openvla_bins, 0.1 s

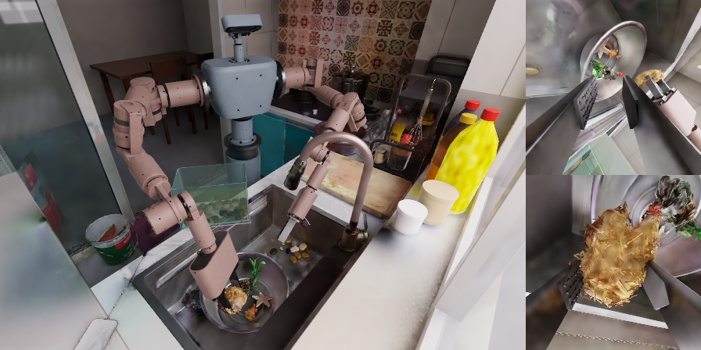R -82 349 756, 29 88 38, 31 -46 83, 57. L 66 216 929, -52 85 -9, -1 -12 -99, 30. Camera 706, 0 -83 -56

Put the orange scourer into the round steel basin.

143 135 144 127 132 121 161 128 128 128 128 128 128 91
